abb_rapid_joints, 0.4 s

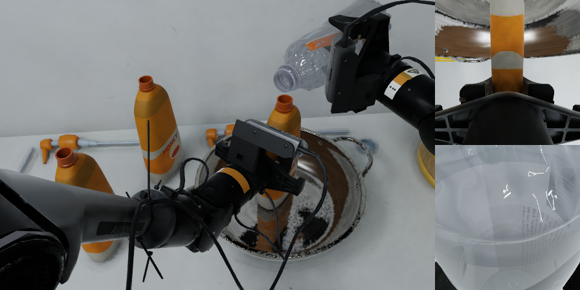R joints 12 110 -66 -18 -39 -76, 537 -136 247, 92 40 -5, 6 0 100, 73. L joints -37 120 -64 1 -39 0, 450 -48 122, 77 -59 -26, 61 79 1, 37. Camera 40 32 548, 70 4 -71, -1 -100 -7
T_ROB_R: MoveAbsJ [12.3,109.8,-65.8,-18.2,-39.3,-75.5], vmax, fine, tool0;
T_ROB_R: g_MoveTo 73.1;
T_ROB_L: MoveAbsJ [-37.3,119.5,-64.1,0.6,-38.8,-0.4], vmax, fine, tool0;
T_ROB_L: g_MoveTo 37.0;

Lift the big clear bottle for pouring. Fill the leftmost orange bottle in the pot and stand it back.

T_ROB_R: MoveAbsJ [12.0,109.3,-66.0,-17.5,-40.4,-81.4], vmax, fine, tool0;
T_ROB_R: g_MoveTo 32.2;
T_ROB_L: g_MoveTo 0.0;
